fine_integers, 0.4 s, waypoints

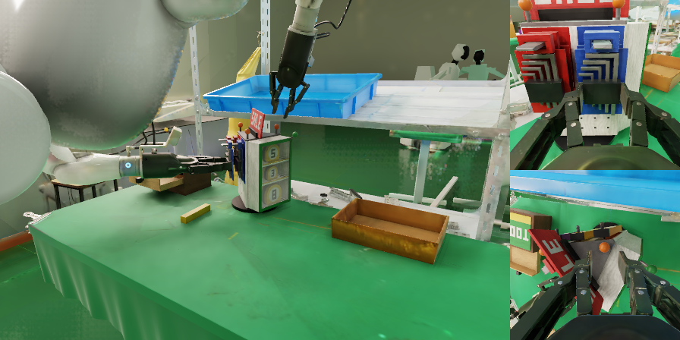R 499 -67 295, 17 33 -93, 9 -94 -31, 33. L 371 42 152, 68 -73 -3, -73 -68 -1, 46. Camera -435 -534 422, 82 49 -28, 51 -86 0
49926,-6680,29529,-28002,-936,-2653,3273,37064,4197,15151,17684,-7755,17178,4583

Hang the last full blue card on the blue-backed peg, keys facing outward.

49934,-6676,29536,-28003,-947,-2663,3180,37598,3613,15071,17673,-7746,17199,3302
